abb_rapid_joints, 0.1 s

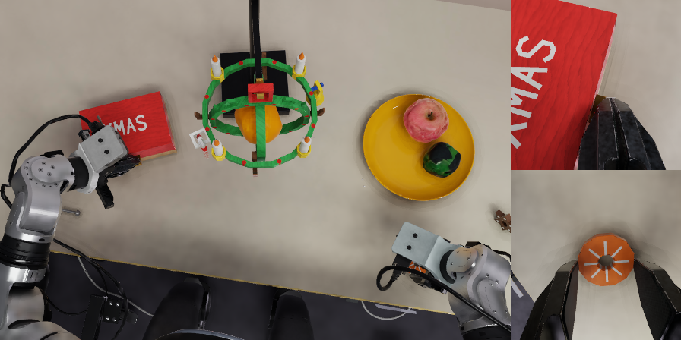R joints -29 -81 33 -4 13 31 63, 227 -277 15, 6 17 -98, 95 -32 0, 39. L joints -20 57 3 -3 -12 42 -64, 298 221 51, 45 -51 -73, -75 -67 0, 0. Camera 136 -17 828, 23 5 -97, 19 -98 0
T_ROB_R: MoveAbsJ [-28.6,-81.3,33.1,-4.3,12.6,30.7,63.4], vmax, fine, tool0;
T_ROB_R: g_MoveTo 39.5;
T_ROB_L: MoveAbsJ [-19.6,56.9,3.2,-3.1,-12.2,42.3,-63.8], vmax, fine, tool0;
T_ROB_L: g_MoveTo 0.0;

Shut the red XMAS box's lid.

T_ROB_R: g_MoveTo 0.0;
T_ROB_L: MoveAbsJ [-16.4,59.8,7.9,-7.6,-13.8,47.4,-65.2], vmax, fine, tool0;
